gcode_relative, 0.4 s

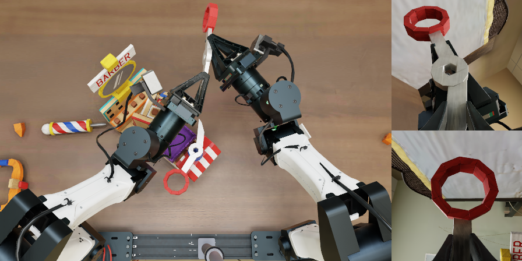R 398 -43 312, 72 66 21, 7 23 -97, 15. L 325 -22 298, 75 -61 26, -46 -20 87, 16. Camera 32 -2 896, 29 -1 -96, 0 -100 1

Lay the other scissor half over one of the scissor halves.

T1 G91 G1 X-0.9 Y0.3 Z-0.2 A0.5 B0.8 C0.4 S38.5
T2 G91 G1 X1.8 Y0.0 Z-1.2 A0.1 B-0.1 C0.0 S0.0
